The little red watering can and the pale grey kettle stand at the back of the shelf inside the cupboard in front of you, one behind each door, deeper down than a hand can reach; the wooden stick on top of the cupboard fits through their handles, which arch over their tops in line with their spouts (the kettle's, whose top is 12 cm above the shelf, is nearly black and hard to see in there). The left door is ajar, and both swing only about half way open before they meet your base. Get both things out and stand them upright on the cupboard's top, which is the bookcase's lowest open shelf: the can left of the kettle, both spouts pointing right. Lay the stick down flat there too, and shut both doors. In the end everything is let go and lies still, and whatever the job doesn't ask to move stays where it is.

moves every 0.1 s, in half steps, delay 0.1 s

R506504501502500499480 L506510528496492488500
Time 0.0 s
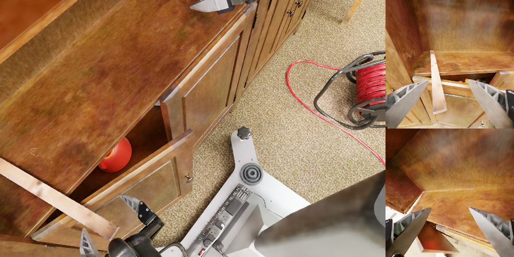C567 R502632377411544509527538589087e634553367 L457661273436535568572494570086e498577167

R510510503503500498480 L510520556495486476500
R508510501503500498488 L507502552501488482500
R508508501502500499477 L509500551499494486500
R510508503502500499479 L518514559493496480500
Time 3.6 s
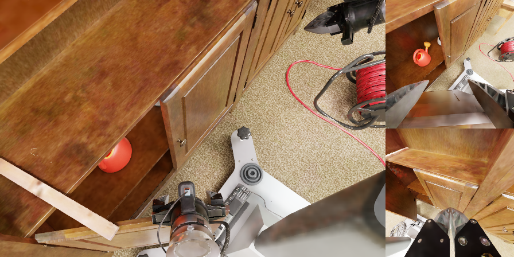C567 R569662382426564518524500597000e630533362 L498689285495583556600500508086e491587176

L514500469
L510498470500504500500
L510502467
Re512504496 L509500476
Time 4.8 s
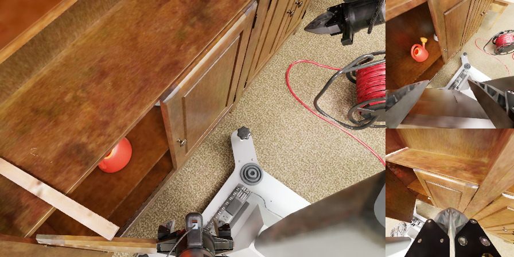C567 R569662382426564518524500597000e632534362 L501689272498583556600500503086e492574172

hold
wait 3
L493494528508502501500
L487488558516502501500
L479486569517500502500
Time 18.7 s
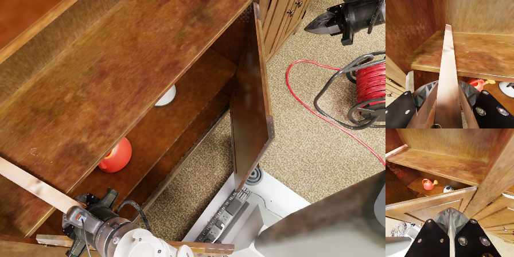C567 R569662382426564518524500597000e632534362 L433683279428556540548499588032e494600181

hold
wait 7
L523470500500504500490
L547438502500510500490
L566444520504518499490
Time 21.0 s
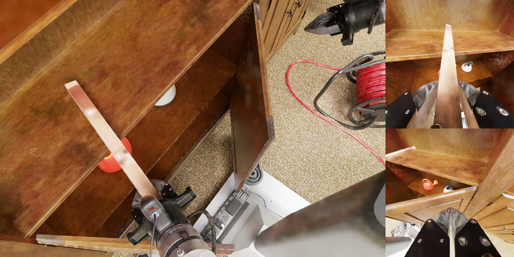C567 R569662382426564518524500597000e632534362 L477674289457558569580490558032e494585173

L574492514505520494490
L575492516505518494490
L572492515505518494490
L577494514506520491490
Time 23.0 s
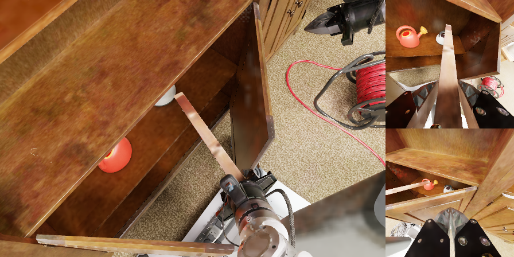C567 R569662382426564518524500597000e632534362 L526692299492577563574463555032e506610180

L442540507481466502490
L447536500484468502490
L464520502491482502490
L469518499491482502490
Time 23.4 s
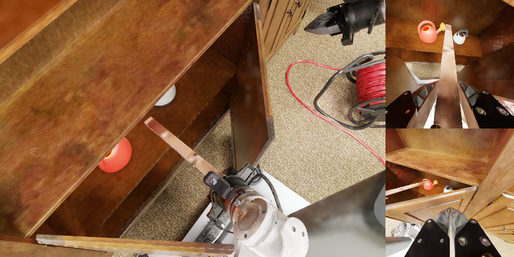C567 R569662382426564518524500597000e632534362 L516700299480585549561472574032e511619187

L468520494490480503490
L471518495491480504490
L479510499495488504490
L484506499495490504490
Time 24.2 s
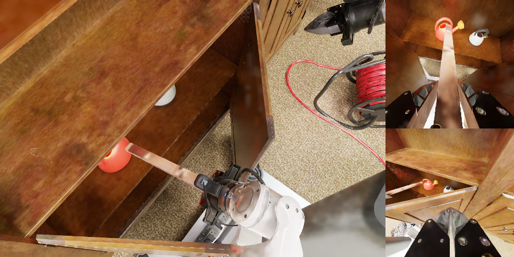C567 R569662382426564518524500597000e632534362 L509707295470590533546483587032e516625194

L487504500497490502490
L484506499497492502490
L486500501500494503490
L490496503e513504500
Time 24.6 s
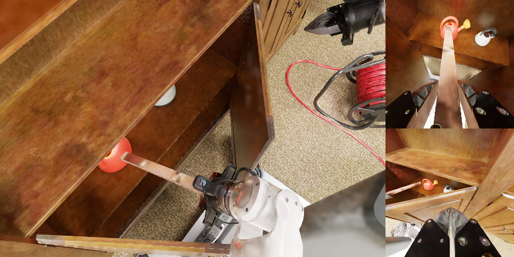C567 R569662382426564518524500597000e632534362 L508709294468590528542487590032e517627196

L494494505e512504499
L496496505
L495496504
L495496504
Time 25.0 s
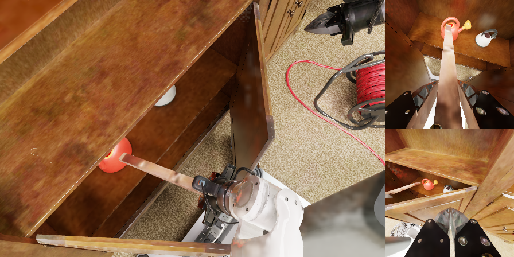C567 R569662382426564518524500597000e632534362 L508709294467590528541487590032e519627196

L495496504
L494496505
L495496504
L497496502
L497496502
L497496502
L497496502
L497496502
L497496502
hold
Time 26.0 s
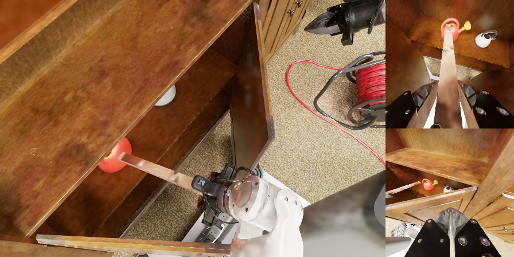C567 R569662382426564518524500597000e632534362 L507709294467590528541487590032e519628196

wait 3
L493520510501500504490
L485538519502498506490
L485552519502496506490
L482550519502496509490
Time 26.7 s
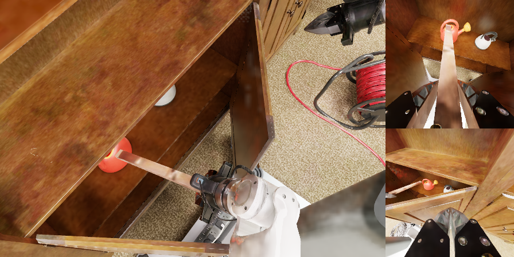C567 R569662382426564518524500597000e632534362 L505713297464588529540486591032e520629198

L483552521502498509490
L483552521502498506490
L481552517500498507490
L480550520502498509490
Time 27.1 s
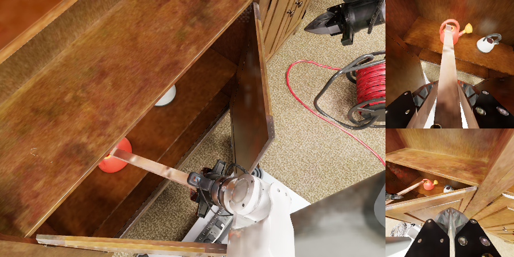C567 R569662382426564518524500597000e632534362 L501723301458586531539486591032e522632204

L483548523502496509490
L481548522502496509490
L478544527502494509490
L475540529500492510490
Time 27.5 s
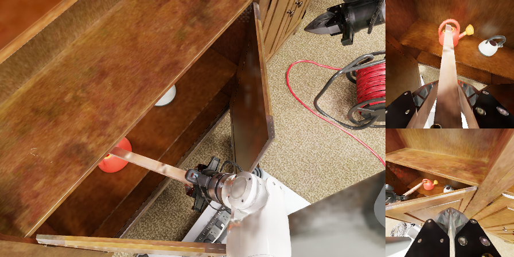C567 R569662382426564518524500597000e632534362 L497732307452582531537486592032e524634213

L472534536500492510490
L473536533500492510490
L467538526501494512490
L462538519501496512490
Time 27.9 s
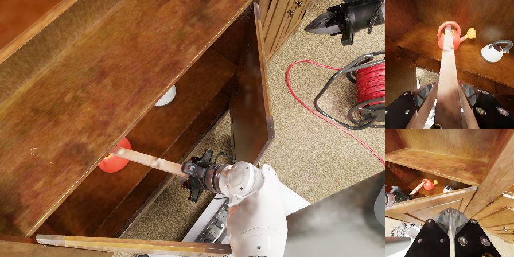C567 R569662382426564518524500597000e632534362 L492738314445578530532487594032e527636225

L457538513500496513490
L457538513500496513490
L456538511499498511490
L455538507499498511490
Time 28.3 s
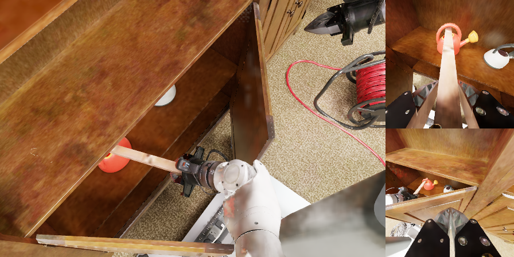C567 R569662382426564518524500597000e632534362 L484745319438572530531487594032e530635238

L470516497496498511490
L485494484490500510490
L493480488490504510490
L500474500494506509490
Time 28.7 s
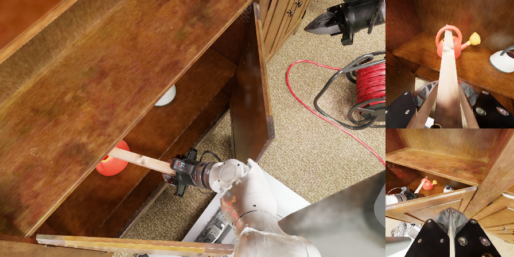C567 R569662382426564518524500597000e632534362 L479747318432568527532493595032e531633247

L504462502497504510490
L502450499497504512490
L502440503499504511490
L503434508502504509490
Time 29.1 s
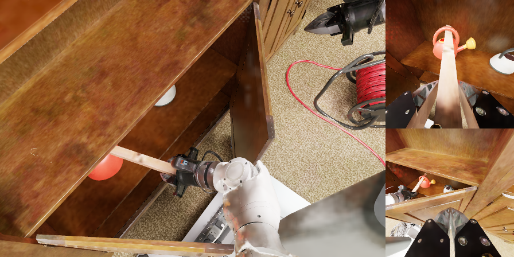C567 R569662382426564518524500597000e632534362 L478739316428564526534500594032e529635240

L504458509504502505490
L506484508
L504498502
hold
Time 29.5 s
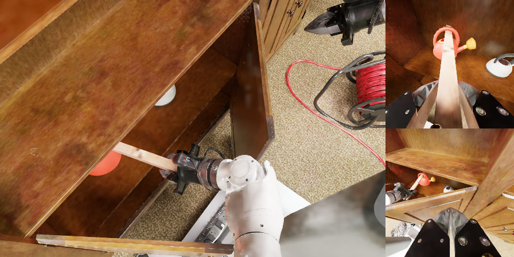C567 R569662382426564518524500597000e632534362 L478732317426561528535499594032e527636235

hold
hold
L516472528502516499490
L533444556506532498490
L541430567509538498490
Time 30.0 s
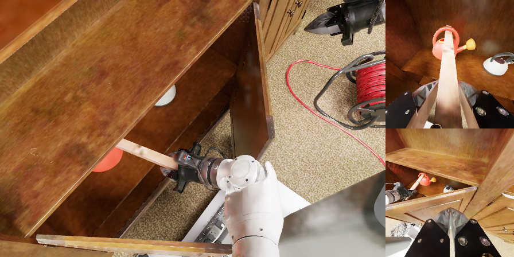C567 R569662382426564518524500597000e632534362 L480729320428562533542499591032e525635232

L542434561507538500490
L534444547504538499490
L527446542504538502490
L518456534502538503490
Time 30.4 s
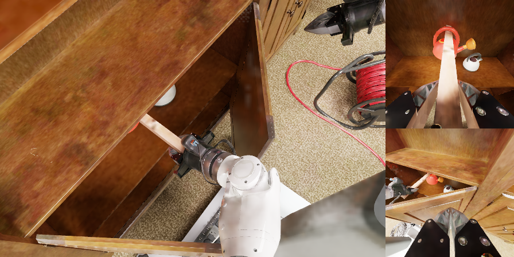C567 R569662382426564518524500597000e632534362 L487718330441561553565497576032e517634222

L514462532501538504490
L505468524500538507490
L503472520499538508490
L497482512498536507490
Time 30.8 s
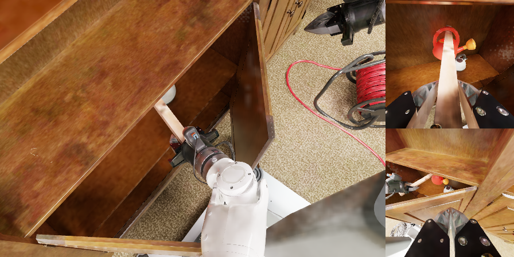C567 R569662382426564518524500597000e632534362 L490711335455559567583499555032e507629216

L494482512498536507490
L489486506495536506490
L490488503495538506490
L486488495496538505490
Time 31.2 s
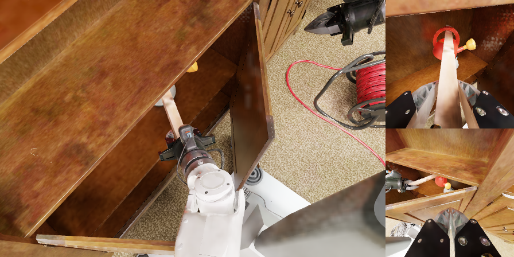C567 R569662382426564518524500597000e632534362 L490709336472560575595504531032e497623213

L484490489496536505490
L481490482495536504490
L480490477495536504490
L473488465495536504490
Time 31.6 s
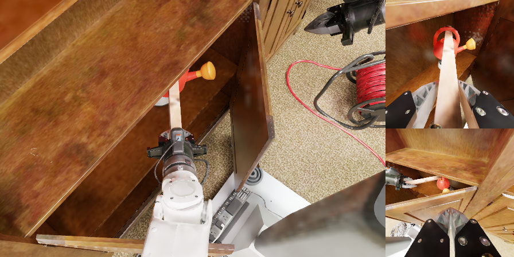C567 R569662382426564518524500597000e632534362 L488707333493561579600507504032e489615209

L474484459495536504490
L470478447495534504490
L472472441497534502490e480458470
L479482463500520503490
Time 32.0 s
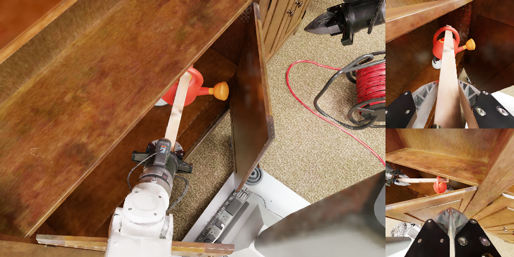C567 R569662382426564518524500597000e632534362 L485704323513564576597509477032e482606205

L478476469501516502490
L483464458500522500490
L471464449500522503490
L477450444501522502490
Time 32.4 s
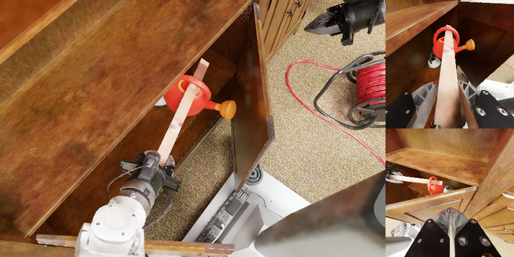C567 R569662382426564518524500597000e632534362 L481699314524565572592509462032e480600200

L479436433503526500490
L475420434506522501490
L476414443507516502490
L480410445508510501490
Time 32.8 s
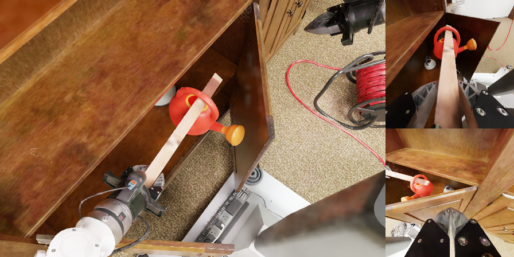C567 R569662382426564518524500597000e632534362 L478687299535564568584510447032e480590192

L484408447510506500490
L487406450510498500490
L486404453510492500490
L488402459510480497490
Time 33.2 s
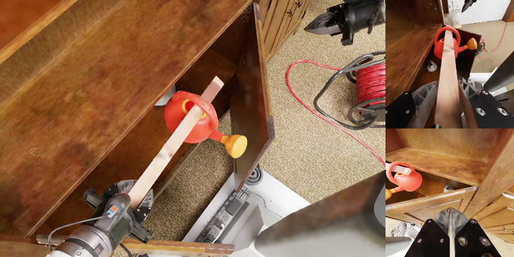C567 R569662382426564518524500597000e632534362 L474669287536561571583513446032e484578180

L486402465512472496490
L486420478509466496490
L485436487508464497490
L484452495506464495490
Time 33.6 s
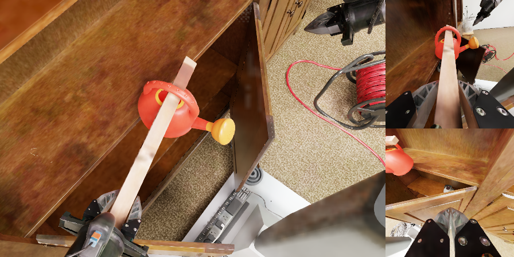C567 R569662382426564518524500597000e632534362 L470652280521555581593515466032e494564169

L482464499504464495490
L478474504504464495490
L478480507504464495490
L477490510502464496490e509474498
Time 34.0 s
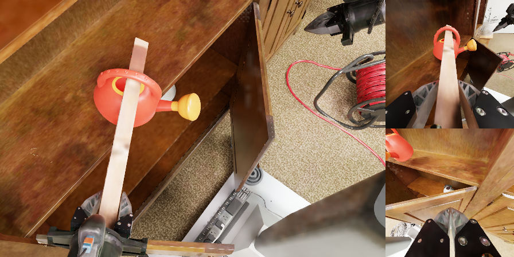C567 R569662382426564518524500597000e632534362 L464645279499553585599513492032e501556165

L477494513502464496490e502480503
L477494515504464495490
L474496515504464495490
L475504514502464493490
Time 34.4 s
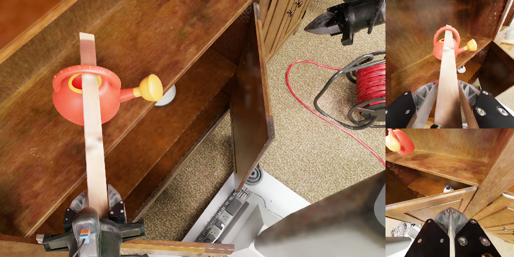C567 R569662382426564518524500597000e632534362 L458644281478552582597511519032e501554165

L478508517502464493490
L480508520504464495490
L480508520504464495490
L483510518505464494490
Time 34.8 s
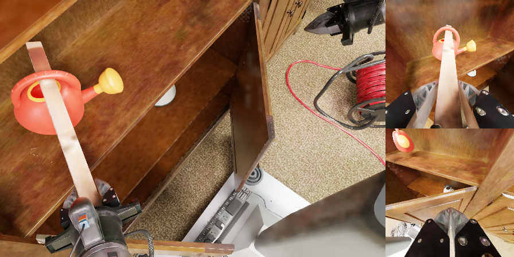C567 R569662382426564518524500597000e632534362 L452646284458552574589507545032e498558167

L483510518505464494490
L486508518504464495490
L487506515502466493490
L487510513502466493490
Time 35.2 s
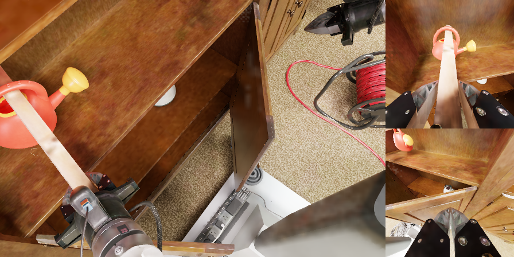C567 R569662382426564518524500597000e632534362 L448649286441553561573503568032e491568171

L482512509502464496490
L481522502502476496490
L479530489502488499490
L482524486
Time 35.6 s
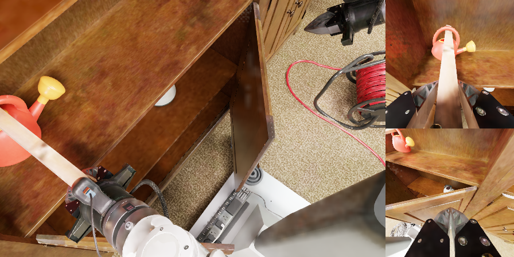C567 R569662382426564518524500597000e632534362 L445652286432555549559500581032e486578178

L489524489
L487522490
L489524486
L493516490
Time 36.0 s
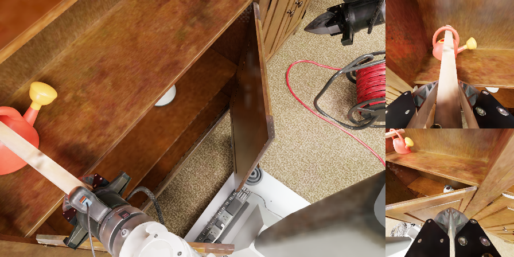C567 R569662382426564518524500597000e632534362 L443657284431554548557500582032e486579178

L492512493
L492512493
L493514490
L493514490
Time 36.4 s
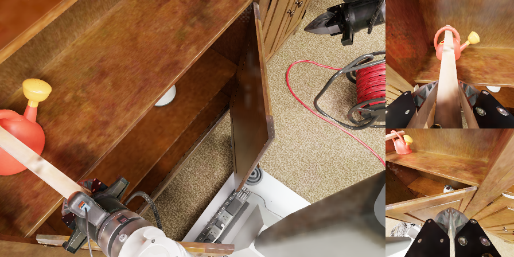C567 R569662382426564518524500597000e632534362 L442659283431554548557500582032e486579178

L491514492
L491514492
L495510494
L498506497
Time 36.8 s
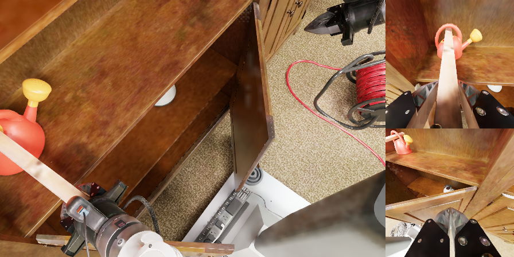C567 R569662382426564518524500597000e632534362 L441662281431554548557500582032e486579178

hold
hold
hold
hold
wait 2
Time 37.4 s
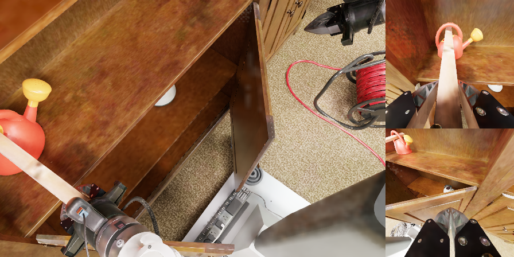C567 R569662382426564518524500597000e632534362 L440662281431554548557500582032e487578177

hold
L513502475500504500490
L528506448500508500490
L533512434497508500490
L537510439499510498490
L535506438499510498490
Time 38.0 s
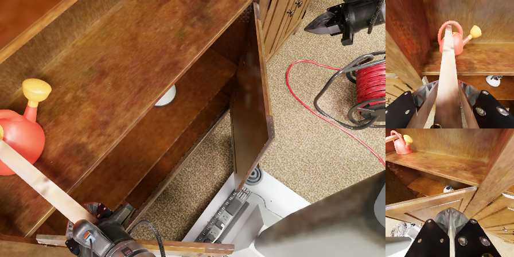C567 R569662382426564518524500597000e632534362 L445663272434554552562500579032e491571172

L534508439499508498490
L535506440499510498490
L536508435499510498490
L531508436499508498490
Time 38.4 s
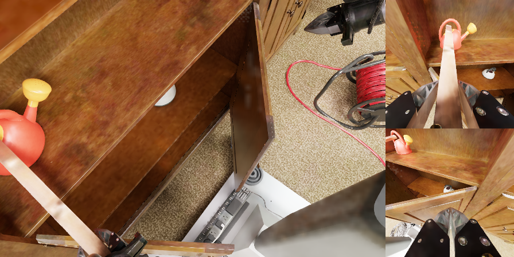C567 R569662382426564518524500597000e632534362 L452664260438554557567500574032e496561168

L546512465500512497490
L563514490501518494490
L554512501502514493490
L547510515502510493490
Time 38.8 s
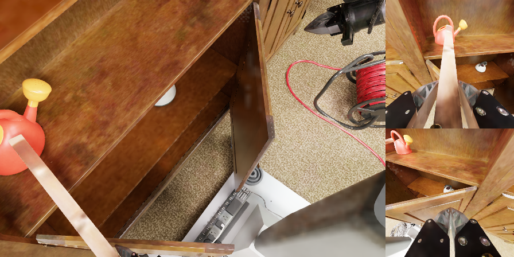C567 R569662382426564518524500597000e632534362 L462666255445555563574497567032e498556167

L554510531502514493490
L560510539503514490490
L559508538503514490490
L563508540504516492490
